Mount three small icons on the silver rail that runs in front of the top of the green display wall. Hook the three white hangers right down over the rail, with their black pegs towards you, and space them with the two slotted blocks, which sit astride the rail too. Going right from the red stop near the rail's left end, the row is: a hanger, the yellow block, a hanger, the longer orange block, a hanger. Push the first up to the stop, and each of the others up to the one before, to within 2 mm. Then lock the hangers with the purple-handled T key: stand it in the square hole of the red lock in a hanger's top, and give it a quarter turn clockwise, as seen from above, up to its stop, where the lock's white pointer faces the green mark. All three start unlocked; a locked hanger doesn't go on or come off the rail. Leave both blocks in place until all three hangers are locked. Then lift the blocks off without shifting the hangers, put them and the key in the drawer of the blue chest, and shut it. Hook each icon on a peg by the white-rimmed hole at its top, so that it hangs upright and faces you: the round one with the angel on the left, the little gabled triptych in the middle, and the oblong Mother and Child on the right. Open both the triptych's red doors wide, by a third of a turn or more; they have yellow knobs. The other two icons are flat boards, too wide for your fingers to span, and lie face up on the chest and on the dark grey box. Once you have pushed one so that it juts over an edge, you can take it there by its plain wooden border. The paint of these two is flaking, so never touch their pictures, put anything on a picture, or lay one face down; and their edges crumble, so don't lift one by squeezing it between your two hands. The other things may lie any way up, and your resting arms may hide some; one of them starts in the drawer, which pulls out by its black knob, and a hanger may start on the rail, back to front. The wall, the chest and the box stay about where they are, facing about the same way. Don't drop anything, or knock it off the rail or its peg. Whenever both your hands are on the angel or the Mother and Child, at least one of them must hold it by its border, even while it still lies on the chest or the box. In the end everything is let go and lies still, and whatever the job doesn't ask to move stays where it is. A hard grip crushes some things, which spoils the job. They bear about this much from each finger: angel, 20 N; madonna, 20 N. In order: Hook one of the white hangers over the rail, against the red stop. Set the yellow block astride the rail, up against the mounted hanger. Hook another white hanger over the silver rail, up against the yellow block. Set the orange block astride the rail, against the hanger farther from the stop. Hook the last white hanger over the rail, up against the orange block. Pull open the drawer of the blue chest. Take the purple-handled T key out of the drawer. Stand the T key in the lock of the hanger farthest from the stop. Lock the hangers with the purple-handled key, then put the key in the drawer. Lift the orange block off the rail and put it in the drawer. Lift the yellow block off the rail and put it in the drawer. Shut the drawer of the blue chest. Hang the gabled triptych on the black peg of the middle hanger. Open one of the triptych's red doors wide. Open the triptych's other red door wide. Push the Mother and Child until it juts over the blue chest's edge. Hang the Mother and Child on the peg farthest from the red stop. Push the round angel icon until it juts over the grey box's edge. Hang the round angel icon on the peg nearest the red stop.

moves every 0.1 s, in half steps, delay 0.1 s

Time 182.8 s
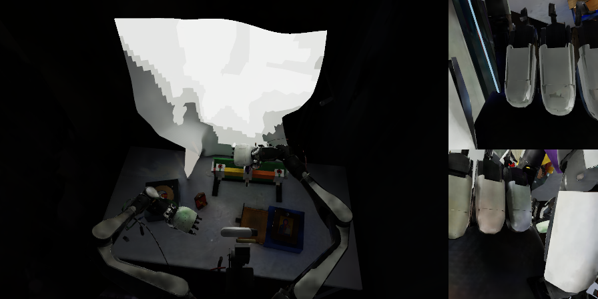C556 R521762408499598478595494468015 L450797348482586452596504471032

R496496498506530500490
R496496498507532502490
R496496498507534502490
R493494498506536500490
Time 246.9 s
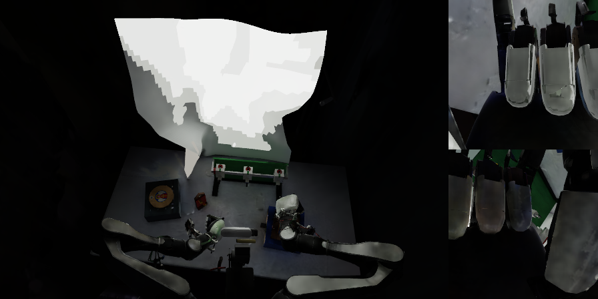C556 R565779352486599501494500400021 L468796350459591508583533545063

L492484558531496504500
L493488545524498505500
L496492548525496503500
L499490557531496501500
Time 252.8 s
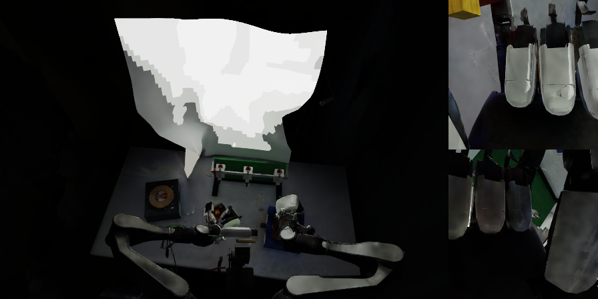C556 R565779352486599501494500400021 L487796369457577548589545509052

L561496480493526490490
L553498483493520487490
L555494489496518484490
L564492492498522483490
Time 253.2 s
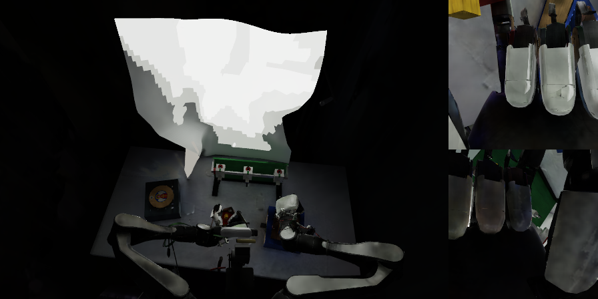C556 R565779352486599501494500400021 L499796364471582549592538491052

L557492493498518483490
L558488500498514477490
L566482512503516475490
L552484511503512480490
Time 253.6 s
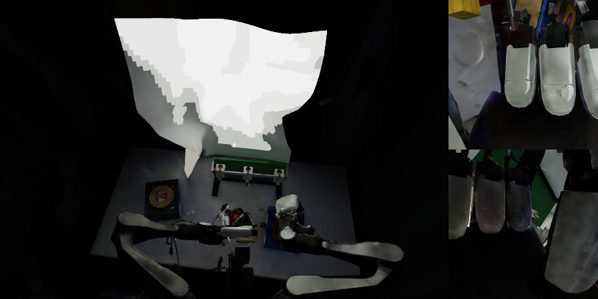C556 R565779352486599501494500400021 L510795363488585551594525479052

L546480528509506478490
L546476545515502472490
L530486540509496478490
L513498540503490483490
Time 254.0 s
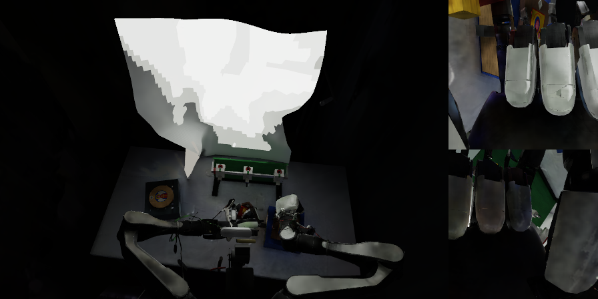C556 R565779352486599501494500400021 L519790369504581558596512476052

L504494548512490486490
L503492550512488486490
L502494537509492489490
L499498528507494493490
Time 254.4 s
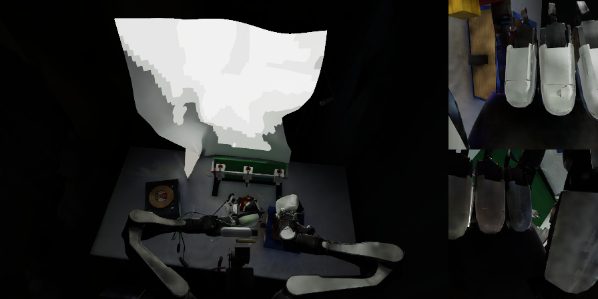C556 R565779352486599501494500400021 L520789377508577564598504483052

L497498525507494496490
L494498522506492497490
L495498518506494497490
L497498514503496497490
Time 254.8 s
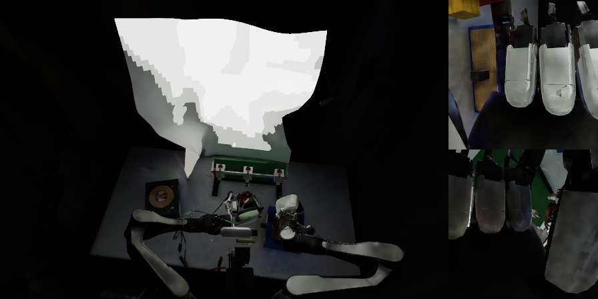C556 R565779352486599501494500400021 L519789382507574567599503487052

L495496515506496497490
L497496517506496497490
L495498515503496497490
L498498510
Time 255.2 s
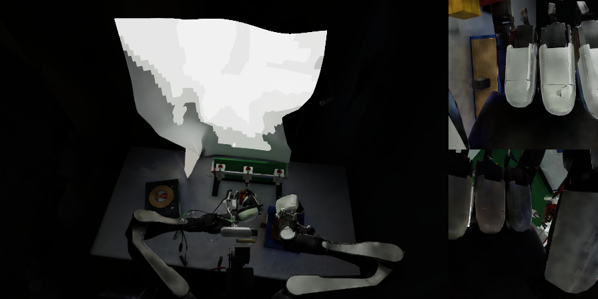C556 R565779352486599501494500400021 L518789385506572569599501490052

L500496506
L501496501
L501496501
L501496501
L501496501
L501496501
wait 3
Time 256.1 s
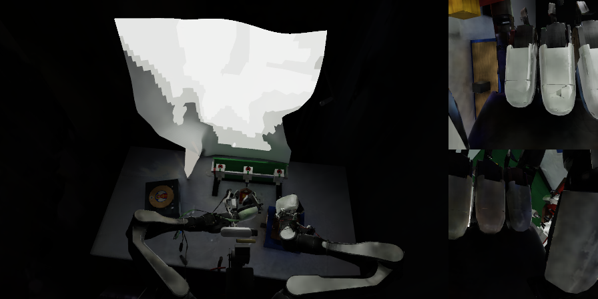C556 R565779352486599501494500400021 L518789385506572569600501491052

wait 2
L500496503
L503494506503502500490
L504494510
L503496511500502500490
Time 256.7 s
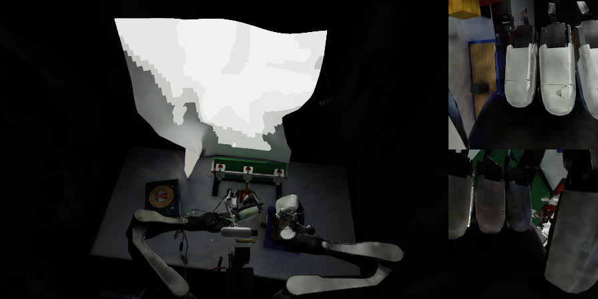C556 R565778352486599501494500400021 L519788386507571570599501490052

L502498514
L501498518
L500500520
L501500518
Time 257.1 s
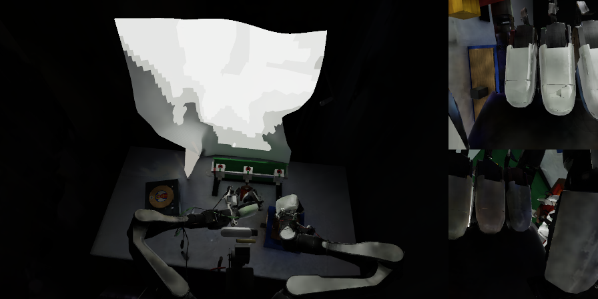C556 R565778352486599501494500400021 L519787388508571570599500489052

L501500513
L501500513
L502502514
L502500514
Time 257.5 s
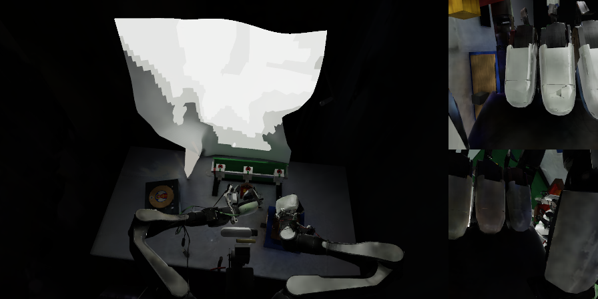C556 R565778352486599501494500400021 L519787391508571570599500489052

L501500507
hold
hold
hold
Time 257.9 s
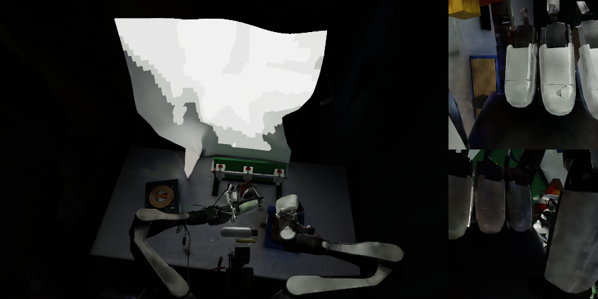C556 R565778352486599501494500400021 L519787393507571570599500489052

L500502500500500500518
L500500500500500500518
L500500500500500500515
L500502500500500500509
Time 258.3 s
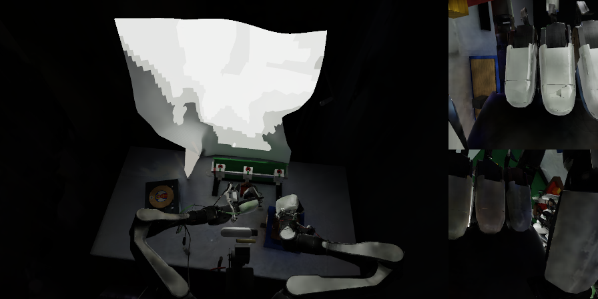C556 R565778352486599501494500400021 L520787393508571570599500489057

L499504499499500501507
L499504499499500501505
L497502500500500500505
hold
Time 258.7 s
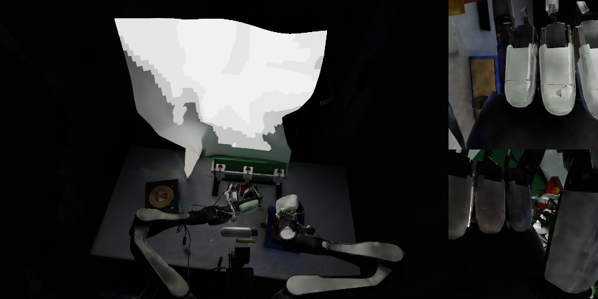C556 R565778352486599501494500400021 L520787393508571570599500489060

hold
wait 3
R512498510501502499500 L499484484
R525496520503504500500 L497468467
R521496516 L500464462490498493500
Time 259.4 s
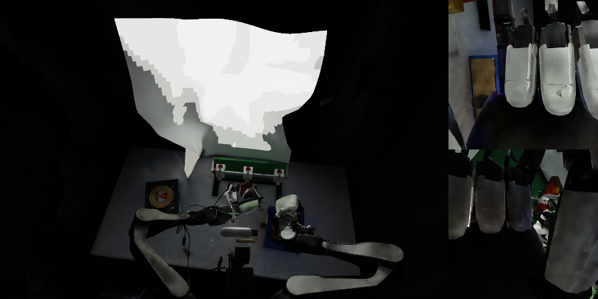C556 R565779352486599501494500400021 L519786391507571571599501489061

R514496509 L499466470482494487500
R504498504 L500474480478492482500
R501500501 L502480484474490478500
L502484484469490477500
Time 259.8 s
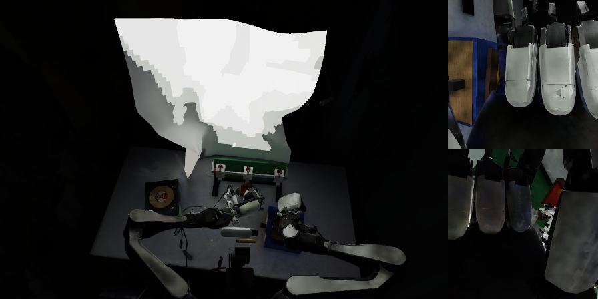C556 R567778354486599502493501400021 L520781386511578561599491494061

L503484486469490477500
L503484486472490477500
L505488485472488477500
L506490480471490478460
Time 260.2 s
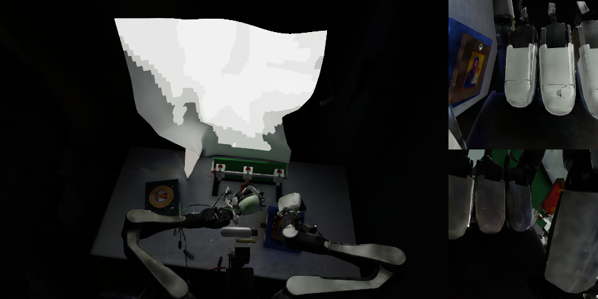C556 R567778354486599502493501400021 L520779383520588544597475505061

L508492479468490478460
L508492479469490477460
L508492479469490477465
L508494479469490479477
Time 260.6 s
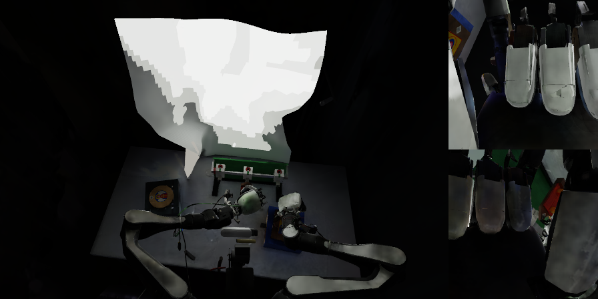C556 R567778354486599502493501400021 L521779379530591527592464518024

L508496479469490479492
L509496478468490478500
L509496478469490479500
L509496478469490479500
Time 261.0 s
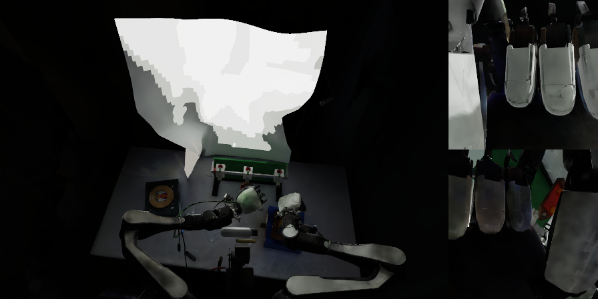C556 R567778354486599502493501400021 L523779375542590508584457533000

L509498478469490479500
L509498480469490479500
L509498480468488481500
L509498480468488481500
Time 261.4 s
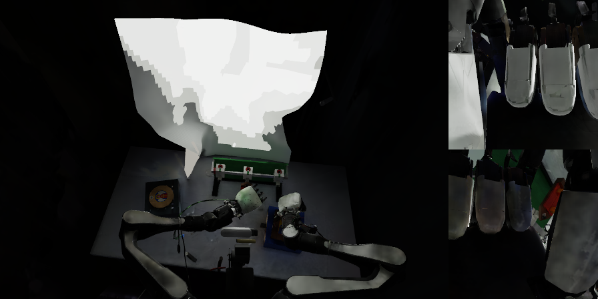C556 R567778354486599502493501400021 L525780370556582490574456551000

L510498479469488479500
L510500482471488481500
L512502480468488481500
L512502480466488482500
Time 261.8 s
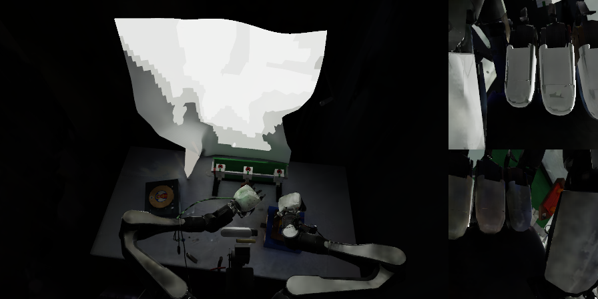C556 R567778354486599502493501400021 L527780366568570478562460567000

L510502482468488481500
L510500482468488481500
L510502482469486482500
L512504483468486484500
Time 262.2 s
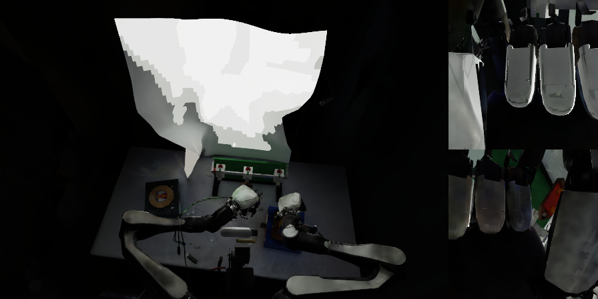C556 R567778354486599502493501400021 L528780364578556471552468579000

L512504483468486484500
L512502486466486482500
L512502489469484482500
L510504490469484482500
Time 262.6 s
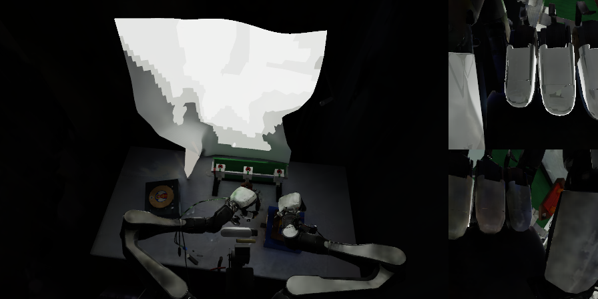C556 R567778354486599502493501400021 L530781361588537469539484591000

L510506490468484484500
L507508493469484485500
L507506496469482485500
L507508499469482485500
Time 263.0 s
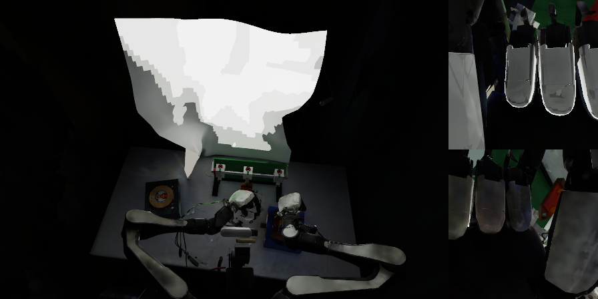C556 R567778354486599502493501400021 L532781359595519474527501596000

L506508500469480485500
L504508502469480485500
L504508504471480484500
L503510506472480485500
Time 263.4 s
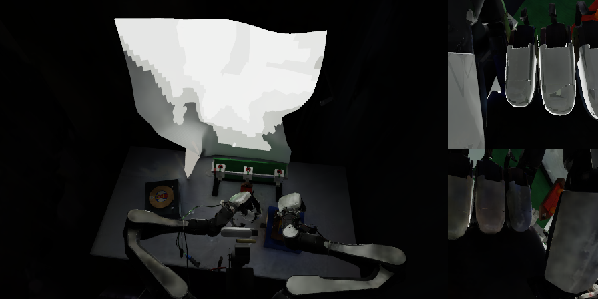C556 R567778354486599502493501400021 L532782359598505483516518597000

L501512507471478487500
L503512509471478487500
L501512510472478488500
L500514511472476488500
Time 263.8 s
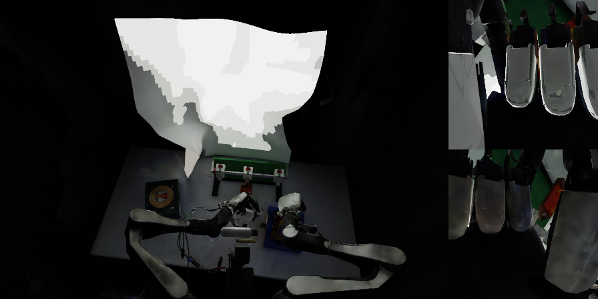C556 R567778354486599502493501400021 L533784361600492499504537593000

L500514511471476487500
L498516513472476488500
L497516514473474487500
L494516517475474488500
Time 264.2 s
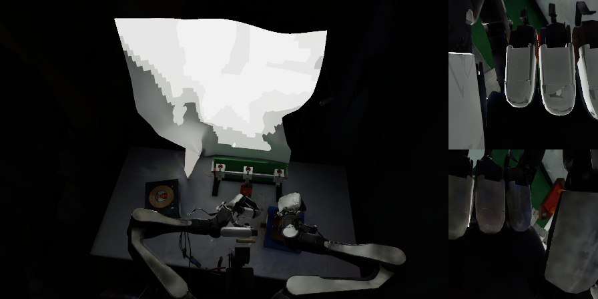C556 R567778354486599502493501400022 L532786364596483521492557582000

L493518515473474489500
L492518518475472488500
L492518518475474488500
L491520517476474490500
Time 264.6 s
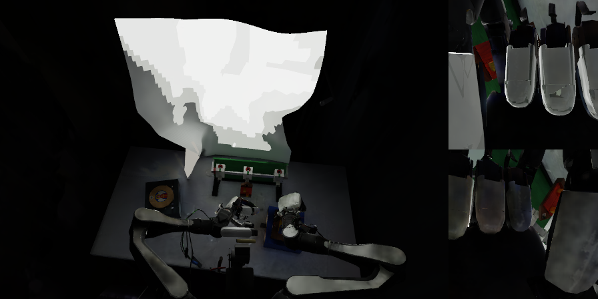C556 R567778354486599502493501400022 L531789367589480540484570569000

L490518518476472490500
L488520520476470490500
L488518520476470490500
L488518520476472490500
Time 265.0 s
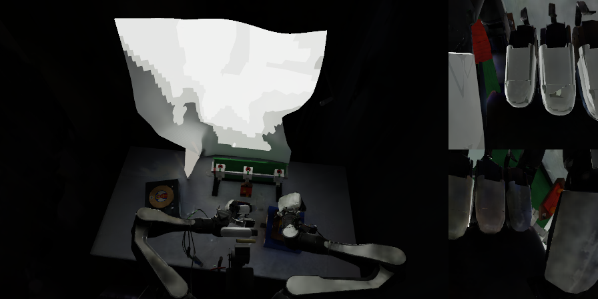C556 R567778354486599502493501400022 L528793372576483563478584550000

L485518519478472491500
L485516522479470490500
L484516521479468490500
L485514519479468490500
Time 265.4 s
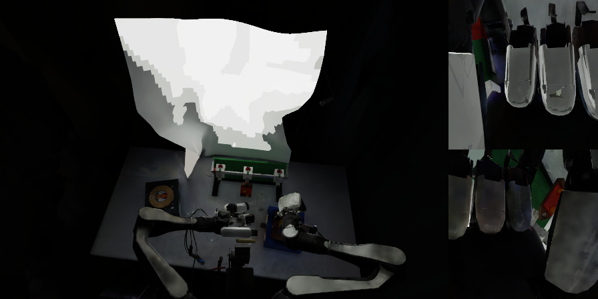C556 R567778354486599502493501400022 L524797376559489580476592530000

L484514518480470491500
L484512518480468491500
L484512518480468491500
L494506511489482494500
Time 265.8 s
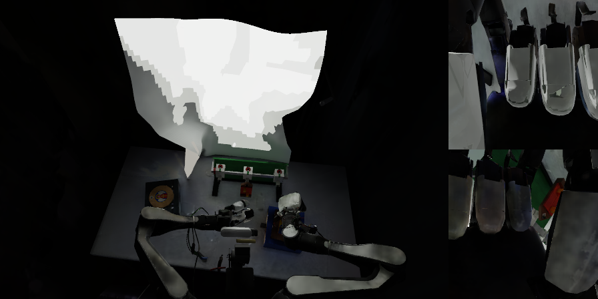C556 R567778354486599502493501400022 L520800380538499592478597511000

L494504511492484494500
L490504510489480494500
L490506510489482494500
L496502507493490496500
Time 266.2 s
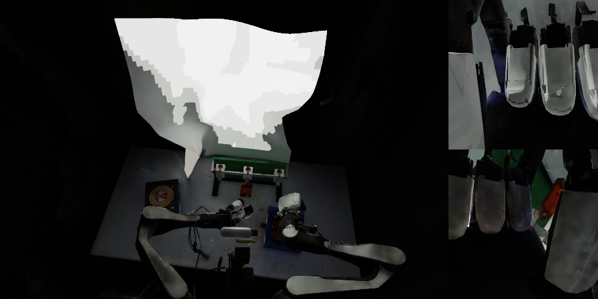C556 R567778354486599502493501400022 L517801382525505597481598500000

L496502507494488497500
L494502508493484496500
L493502507490484496500
L493502507492484494500
